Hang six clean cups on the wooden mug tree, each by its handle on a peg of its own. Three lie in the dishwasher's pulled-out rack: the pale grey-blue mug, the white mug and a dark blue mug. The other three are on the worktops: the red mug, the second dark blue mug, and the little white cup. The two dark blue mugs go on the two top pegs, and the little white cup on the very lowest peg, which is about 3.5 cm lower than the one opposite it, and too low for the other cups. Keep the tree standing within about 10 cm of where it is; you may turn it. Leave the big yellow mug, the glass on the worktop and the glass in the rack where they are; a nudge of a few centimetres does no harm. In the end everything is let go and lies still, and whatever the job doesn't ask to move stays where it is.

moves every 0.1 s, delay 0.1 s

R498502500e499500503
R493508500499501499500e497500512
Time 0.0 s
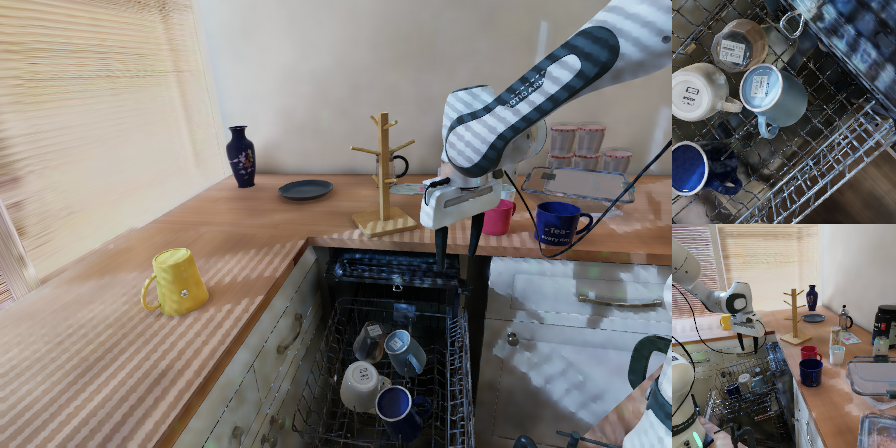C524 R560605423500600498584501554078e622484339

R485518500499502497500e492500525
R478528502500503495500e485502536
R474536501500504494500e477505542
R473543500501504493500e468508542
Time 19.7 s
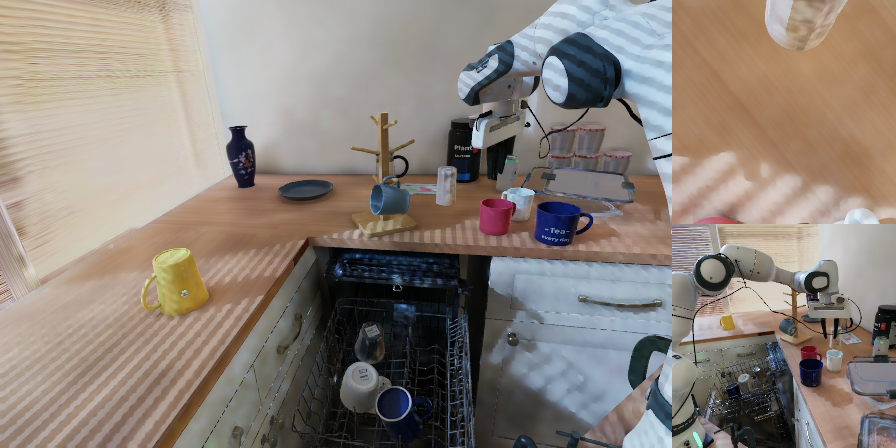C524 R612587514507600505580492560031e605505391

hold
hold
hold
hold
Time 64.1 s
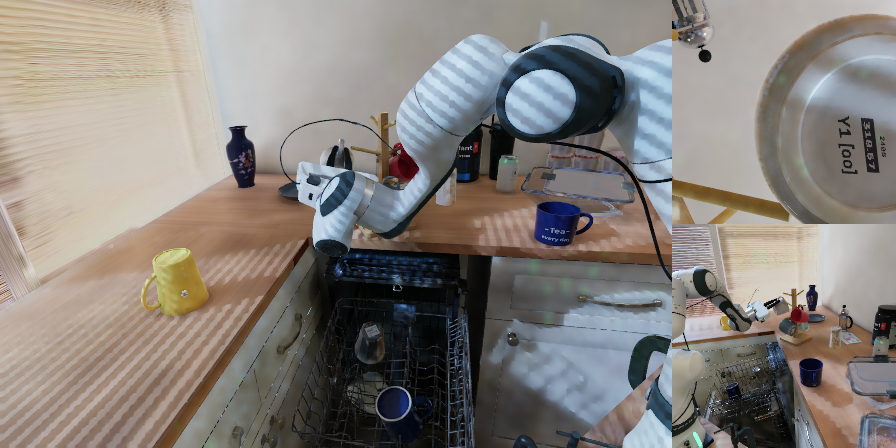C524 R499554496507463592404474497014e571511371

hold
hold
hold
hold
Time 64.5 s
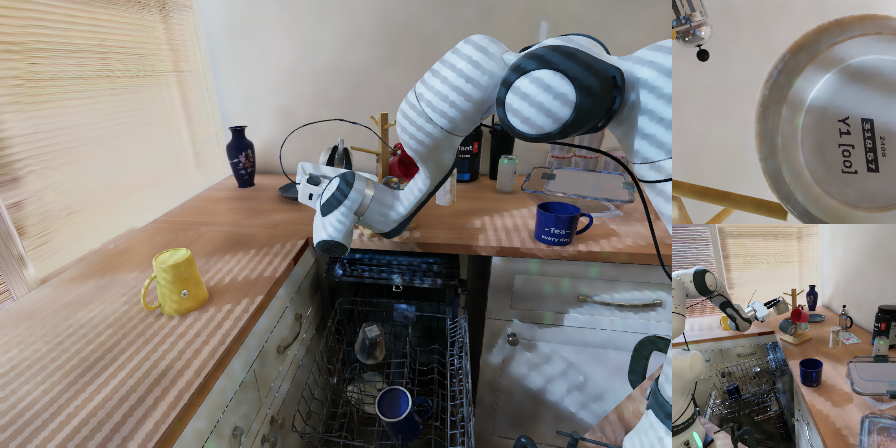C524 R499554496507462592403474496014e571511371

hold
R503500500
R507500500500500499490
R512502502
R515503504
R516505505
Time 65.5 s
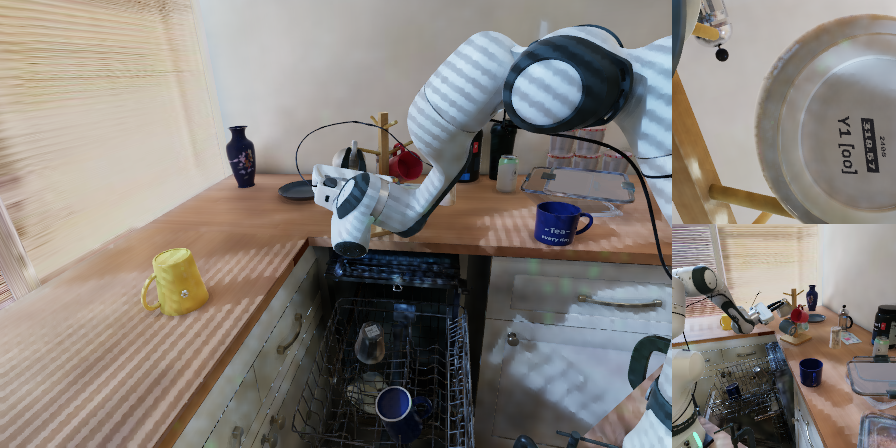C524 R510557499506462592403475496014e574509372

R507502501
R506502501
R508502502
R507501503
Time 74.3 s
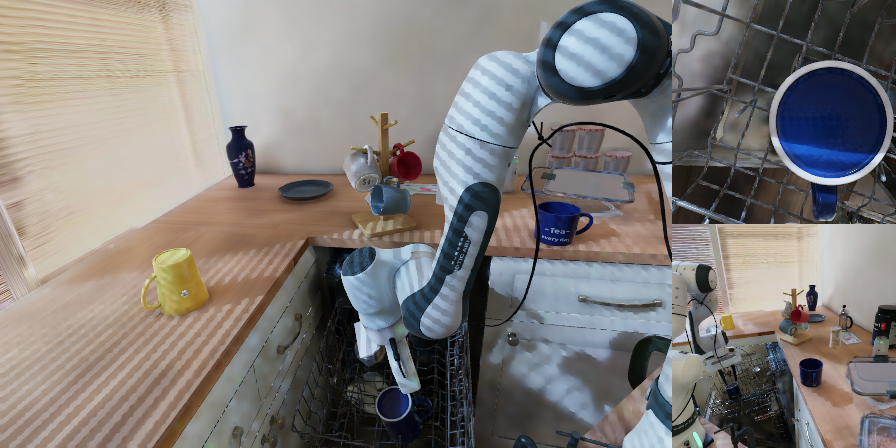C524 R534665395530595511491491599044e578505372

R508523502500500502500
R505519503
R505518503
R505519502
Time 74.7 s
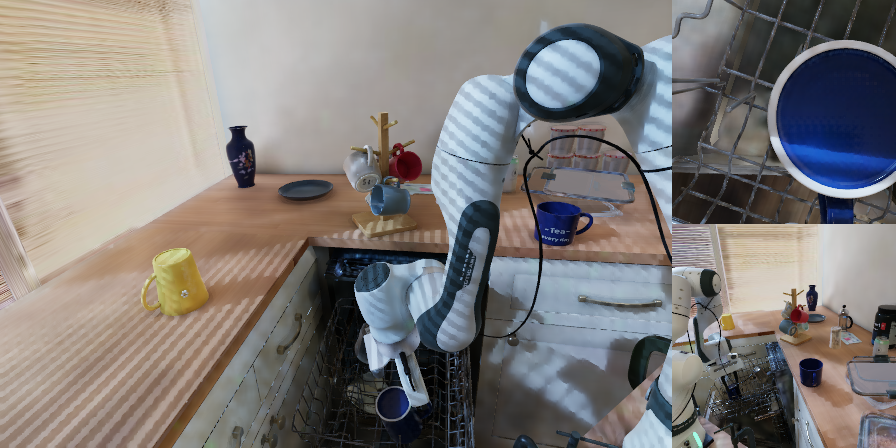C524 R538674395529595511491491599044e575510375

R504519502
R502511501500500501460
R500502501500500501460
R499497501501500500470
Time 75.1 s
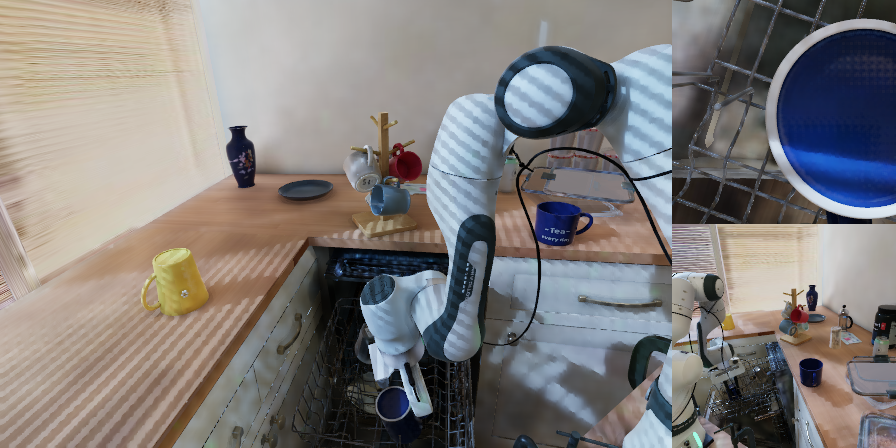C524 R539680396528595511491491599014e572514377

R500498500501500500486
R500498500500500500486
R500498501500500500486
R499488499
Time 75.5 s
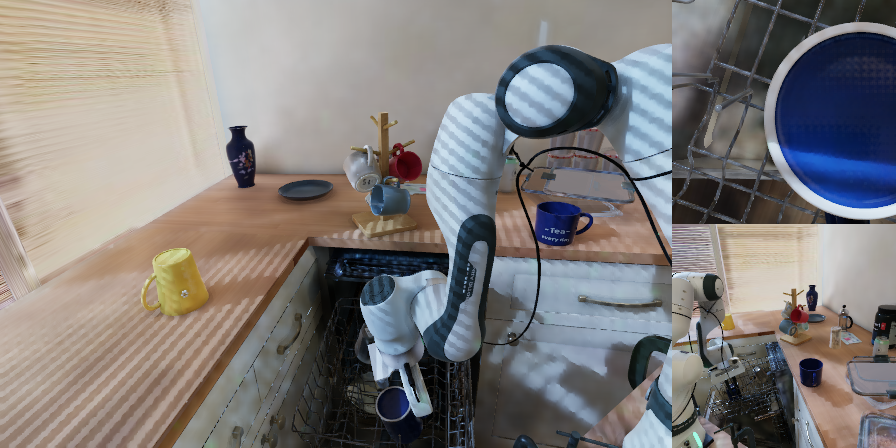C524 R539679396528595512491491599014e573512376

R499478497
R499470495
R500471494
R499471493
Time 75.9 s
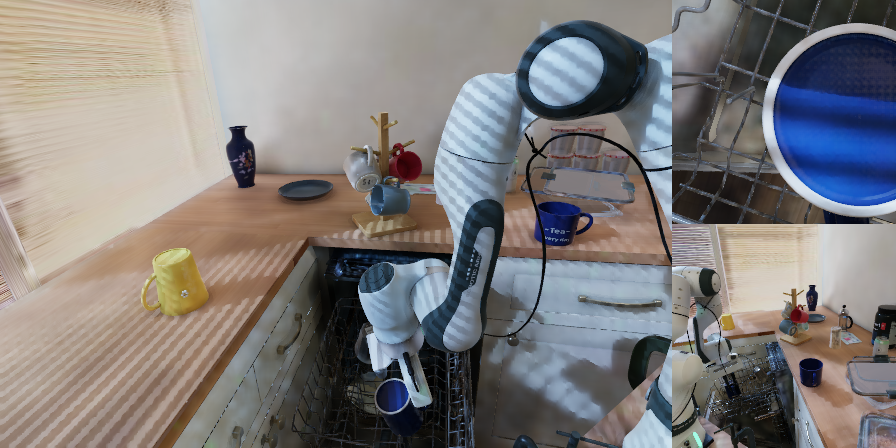C524 R538668394528595512491490599014e579505372

R499469492
R499461491
R499456489
R499472493
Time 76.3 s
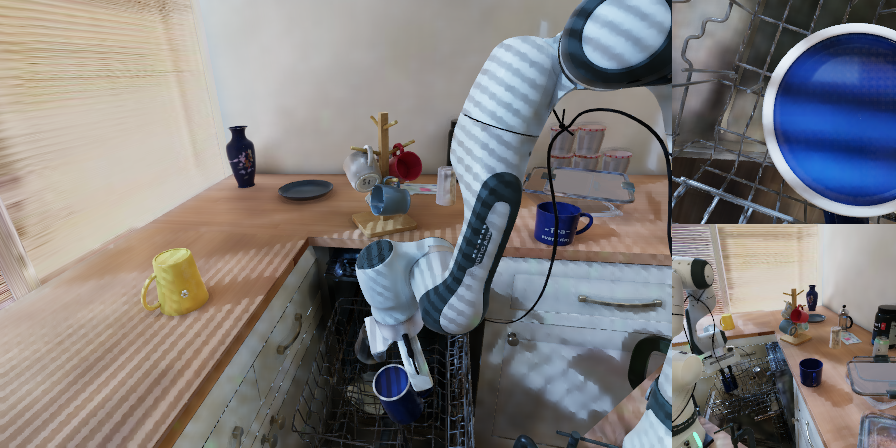C524 R537654392528595512491490599014e585499368

R500492496
R501507499
R499503500
R498498501
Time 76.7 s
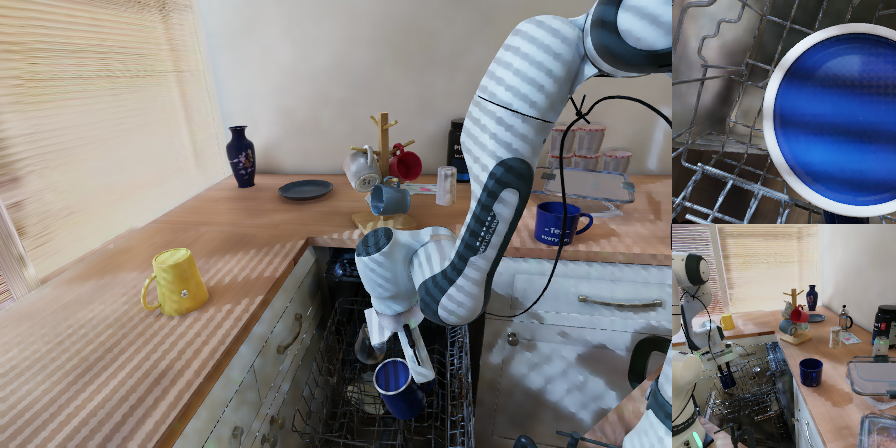C524 R537652391528595512491490599014e589496365

hold
hold
hold
hold
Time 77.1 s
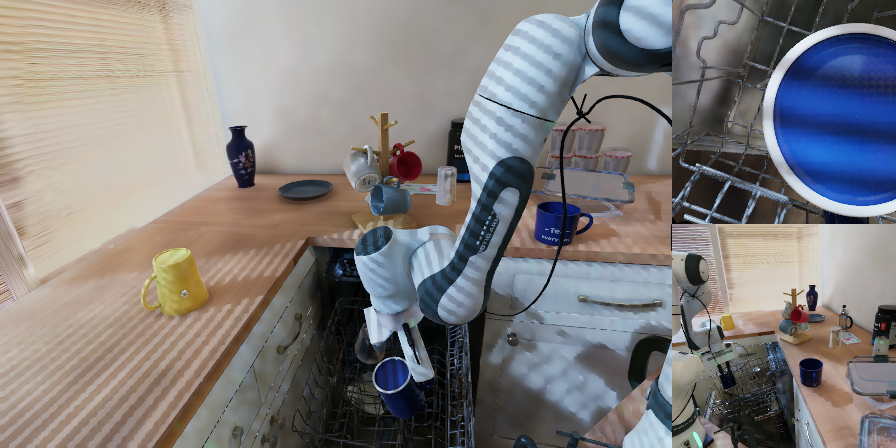C524 R537652391529595512491490599014e589496364

hold
R501489509501498495490
R503478518503496490490
R502462529504494485490
R502457531504492484490
R503454533504493482490
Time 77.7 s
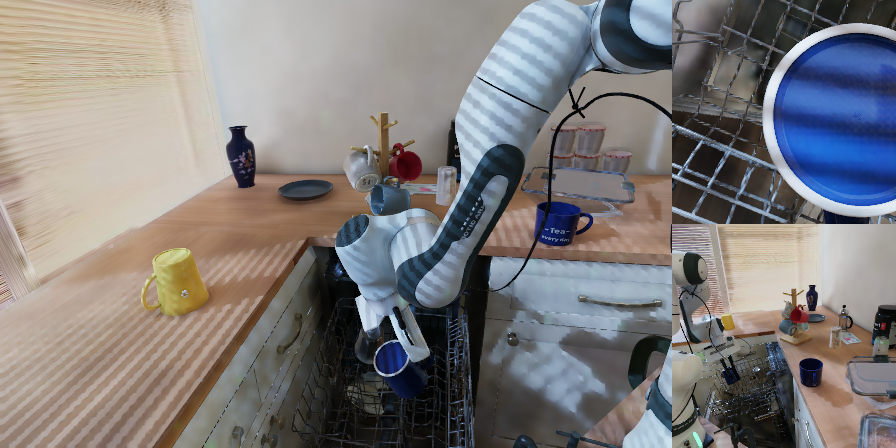C524 R539639401544588519480488597014e589495363

R503454534504493482490
R503453534503493481490
R502453535503493482490
R502453534504493482490
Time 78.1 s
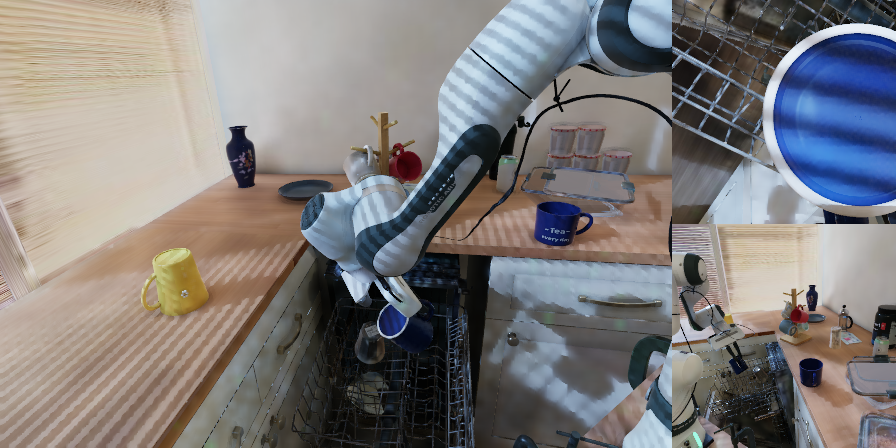C524 R540619415563572530467490594014e587496363

R502452533504493482490
R502452532503494481490
R501452534503494481490
R500451534503495481490
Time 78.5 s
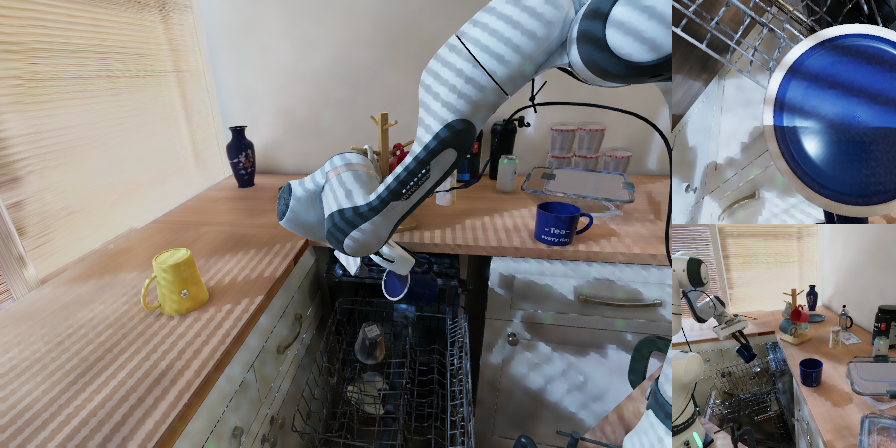C524 R541599429576552540456495590014e582499364

R500451533504495481490
R499450533504495481490
R499451533503495481490
R498451532503496480490
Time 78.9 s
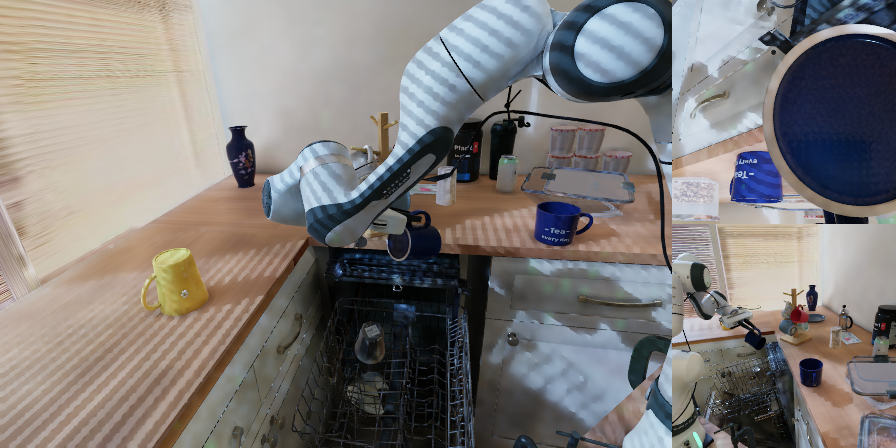C524 R540578442583528548449504586014e577504366

R497450533504496480490
R495451533504496480490
R496451534503497480490
R494451535503497480490
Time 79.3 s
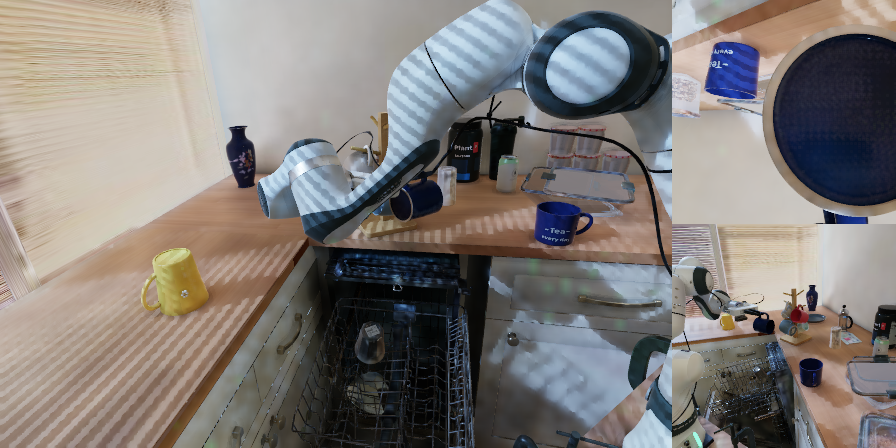C524 R539558456584501554446514583014e573508368

R493452536504497481490
R491457536504498482490
R491462536503499483490
R491478527502500489490
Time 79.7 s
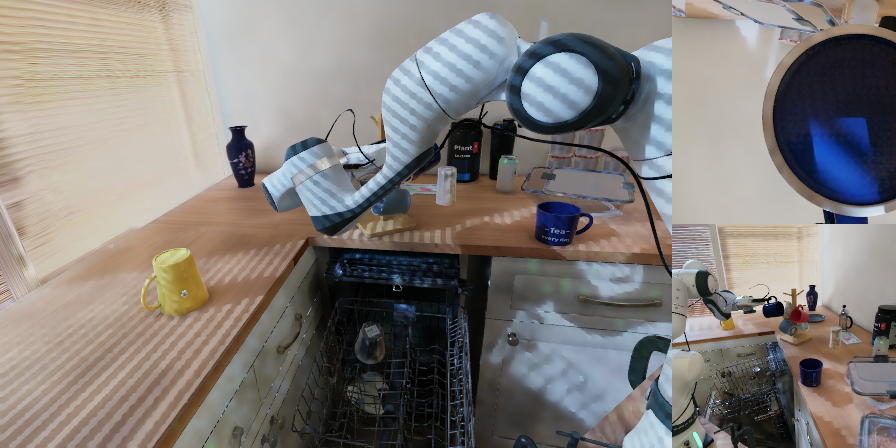C524 R536540471580477556449523582014e570512370

R494491515501500495490
R496496507500500498490
R497494507501499497490
R498495508501500497490
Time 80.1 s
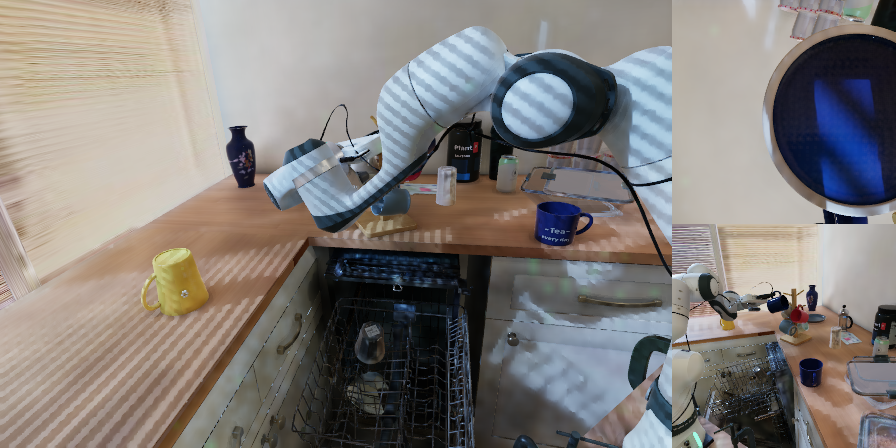C524 R534537476578473556449525582014e568515372

R497496508
R496496508500500498490
R497496507
R499497504
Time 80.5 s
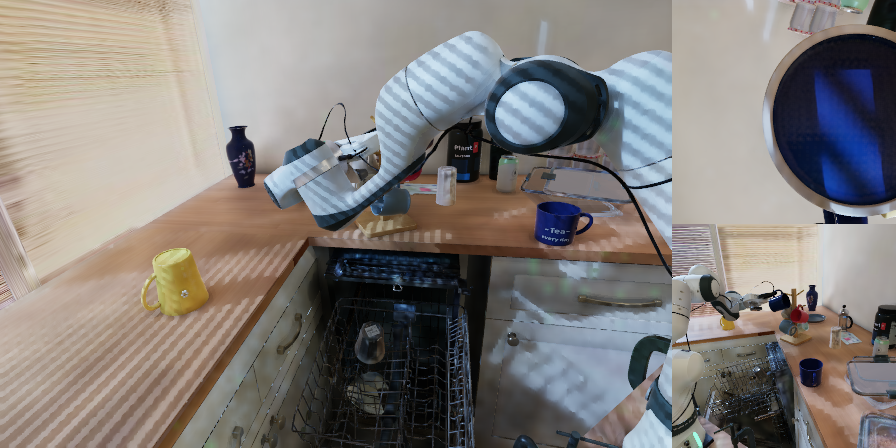C524 R533536478578472556449526582014e567516373

R499498502
R499498501
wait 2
R500499504
R501500507
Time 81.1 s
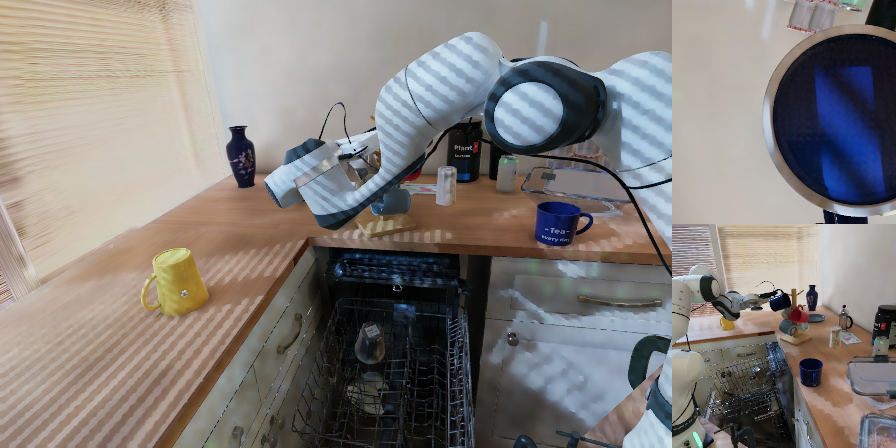C524 R533536479577471556450526582014e567517374

R499502512
R497503514
R495504515
R495504514
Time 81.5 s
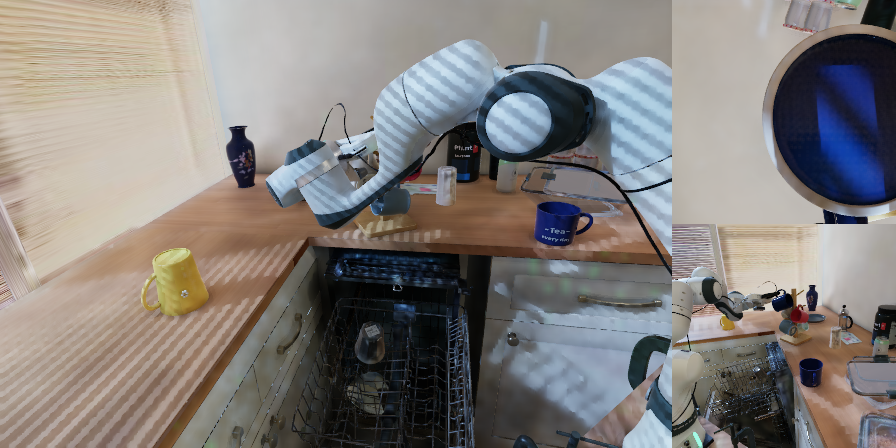C524 R532538484577471556450526582014e566520376

R496504514
R496503513
R497502509
R497501507
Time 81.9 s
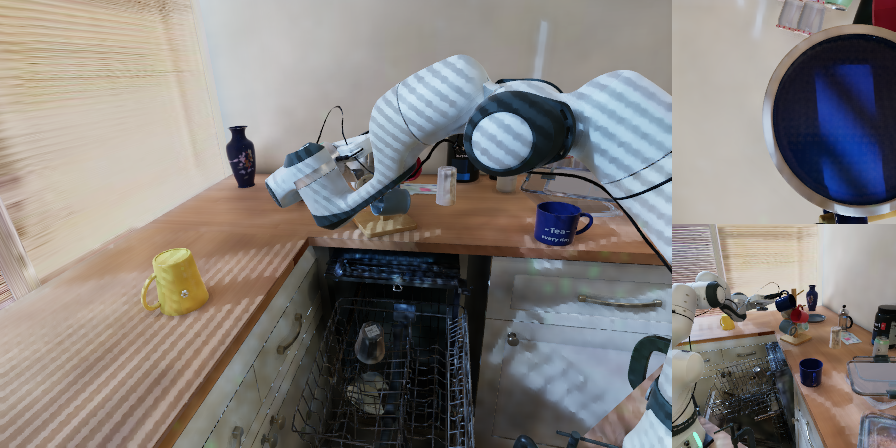C524 R531539489577471556450526582014e564525378

R498502506
R498502508
R499502506
R499503502
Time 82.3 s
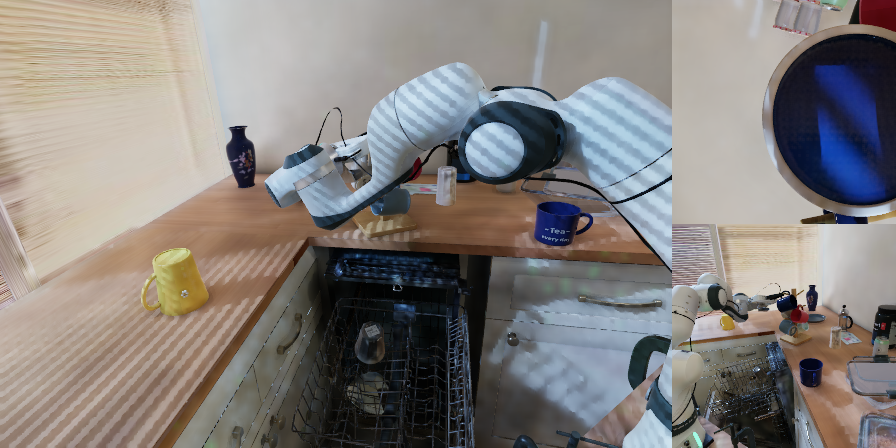C524 R530540491577471556450526582014e563527380

R500505499
R501505499
R501502499
R501502499
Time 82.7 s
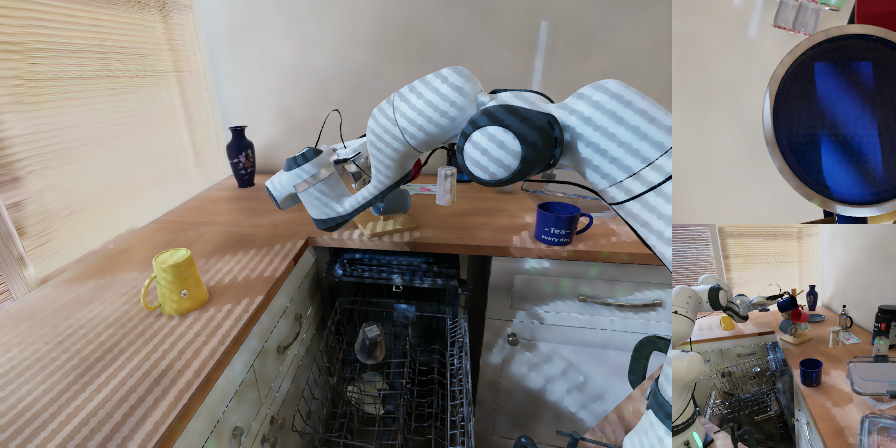C524 R530541491577471556450526582014e562528380

R501502499
R501502499
R501502499
R501502499
R501502499
R501502499
R501502499
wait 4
R500501500500500501520
R500501500500500501520
R499499501500499500515
R498496502
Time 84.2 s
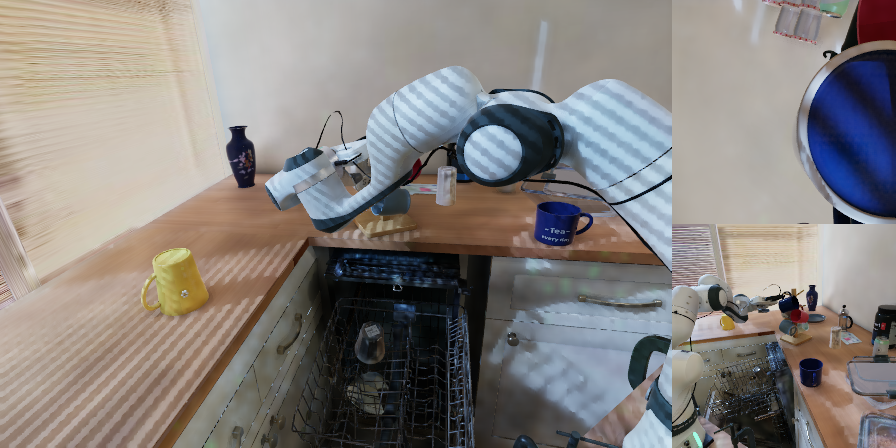C524 R530542491578472556450525583033e562528380

R499497502
R500498501
hold
hold
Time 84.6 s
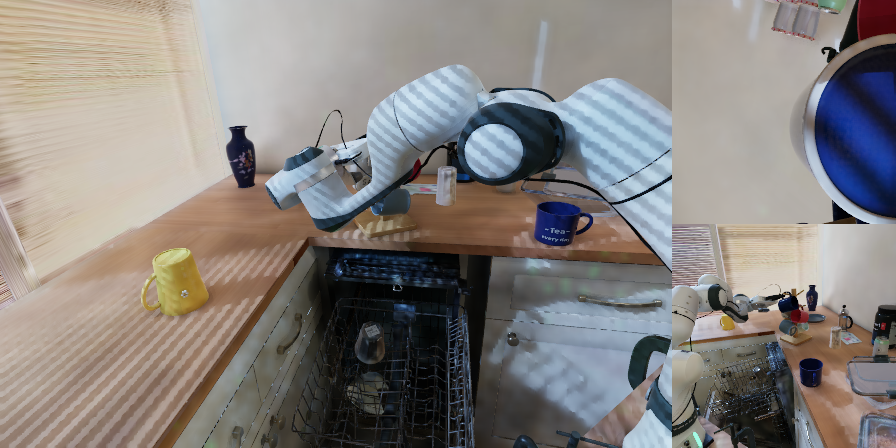C524 R530542491577471557449526582033e562528379

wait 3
R490504493
R480508486
R472510480501501500512
R473510480501501500513
R483509479499502503507
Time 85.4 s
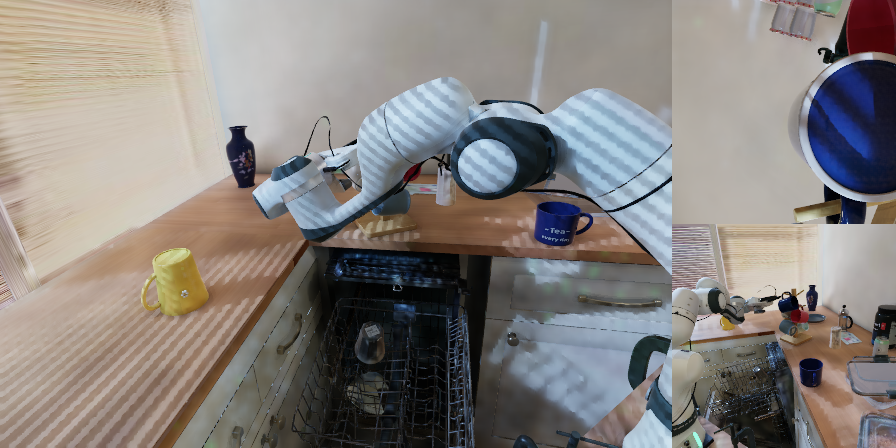C524 R520545484577471557449525582044e559532377

R489508475498502506500
R504506472498503510500
R517505473497504513500
R529504478496505514500
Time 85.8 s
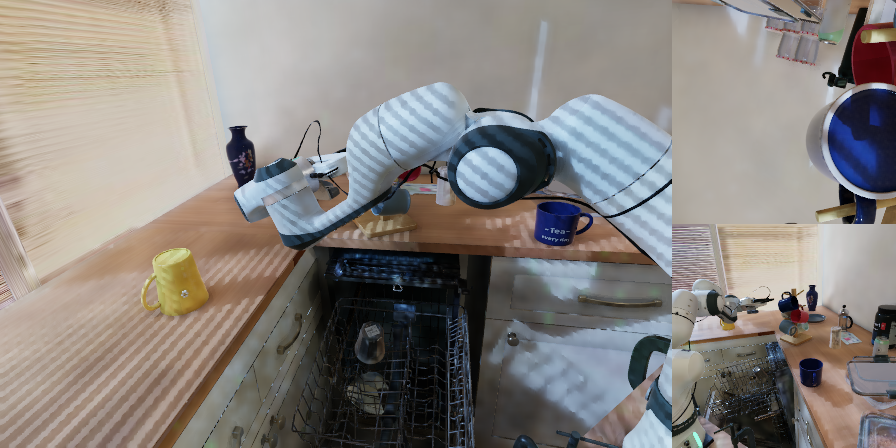C524 R521548473582483554449522583045e558530375

R530504481496504514500
R531508484497505513500
R532509486497505512500
R533508490497505513500
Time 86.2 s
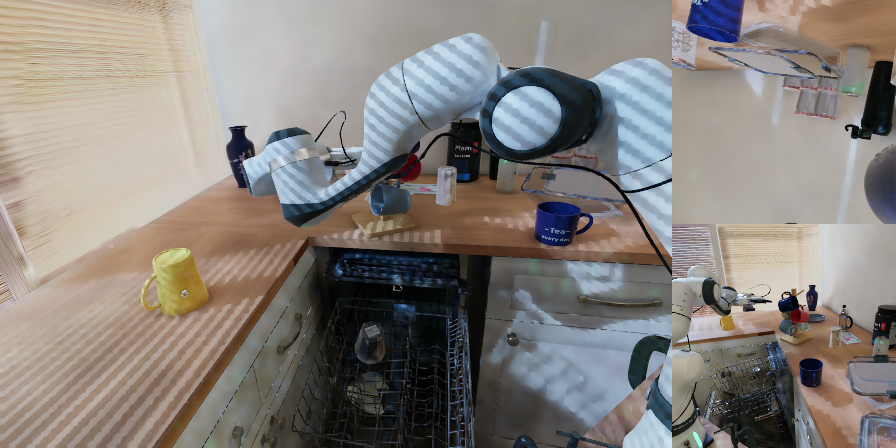C524 R534549467587502549452516586045e567516373

R534507491497505513500
R533508492497505513500
R533509493498505512500
R533509494498505512500
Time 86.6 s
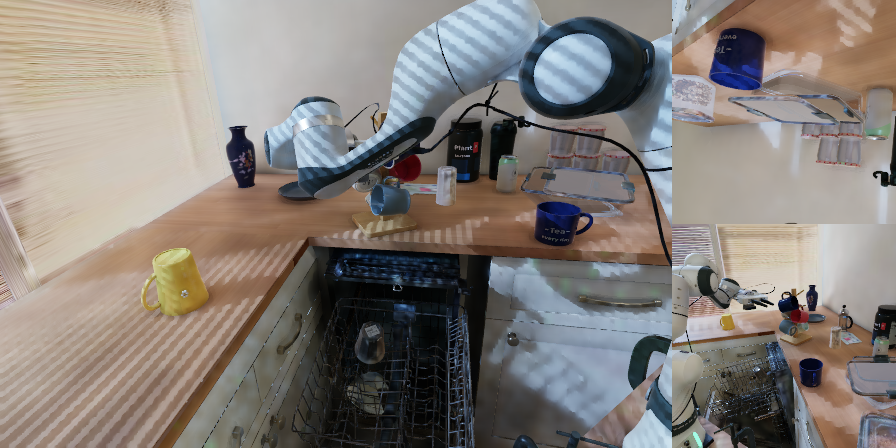C524 R548552464589520542456511589045e578505372

R534508494497506512500
R533508495497506512500
R533509496498506512500
R533510498498507512500
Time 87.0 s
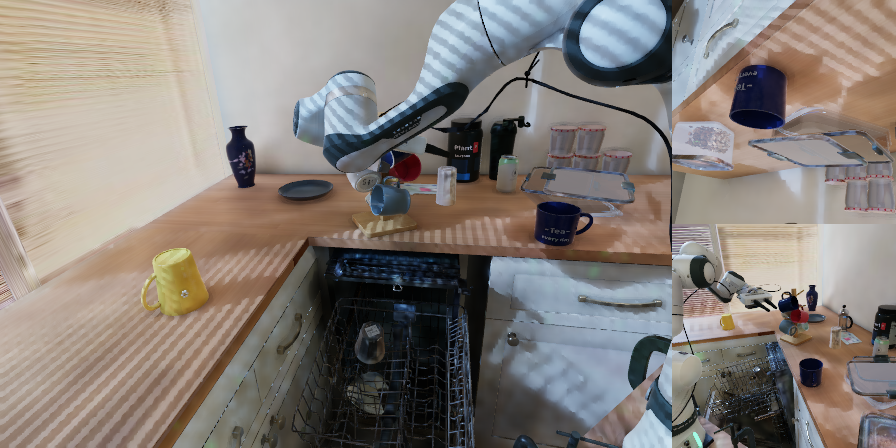C524 R562554462587537533462507592045e590497369

R533509498498507513500
R532508501498507513500
R532508500498507513500
R533509501498508512500
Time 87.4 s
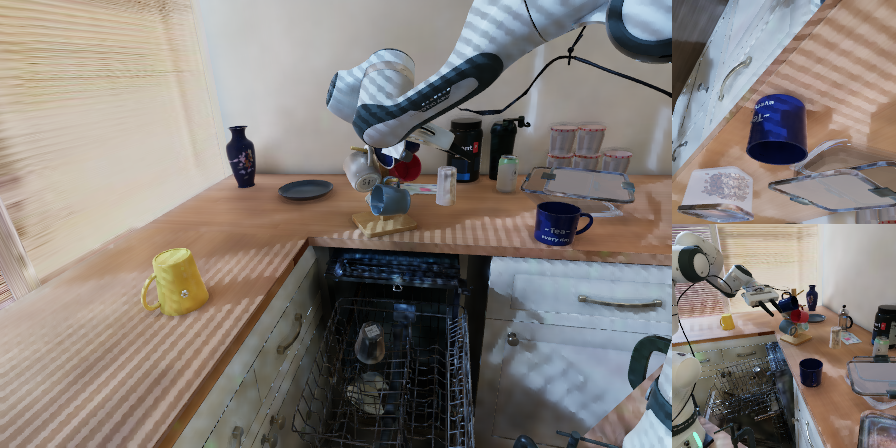C524 R576557462582553522471504596045e600492366

R532509503498508512500
R531509503498508513500
R531507502498508513500
R532507502499508513500
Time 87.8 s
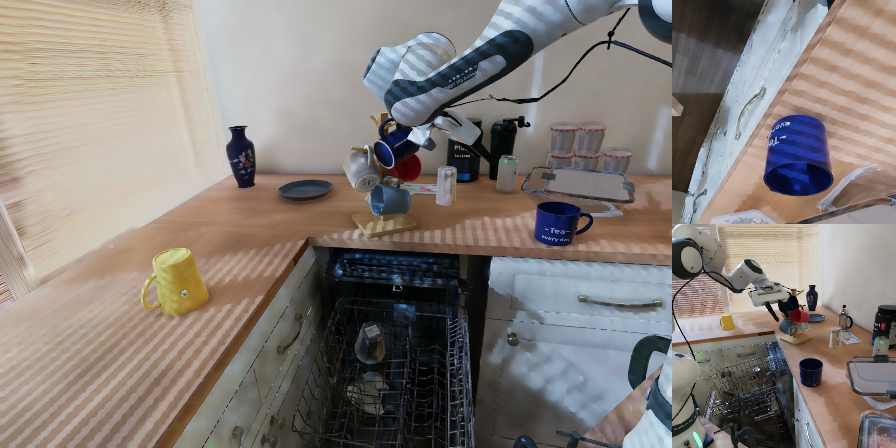C524 R590560464573567511482502598045e608489363

R531508502499508512500
R531508502499507512500
R531507502499508513500
R531508502500508513500
